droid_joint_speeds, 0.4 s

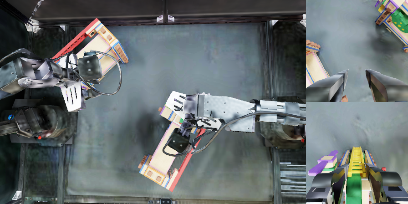R joints -5 7 -7 0 90 -65, 31 -75 219, 1 0 -100, -49 -87 0, 31. L joints 29 -29 24 -12 73 14, 99 206 264, 1 -42 -91, -96 -24 11, 26. Camera -6 5 862, 10 6 -99, 0 -100 -6

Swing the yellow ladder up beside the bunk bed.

[0.00, 0.00, 0.00, 0.00, 0.00, 0.00, 0.56, -0.08, 0.29, -0.16, -0.30, -0.19, 0.44, 0.57]
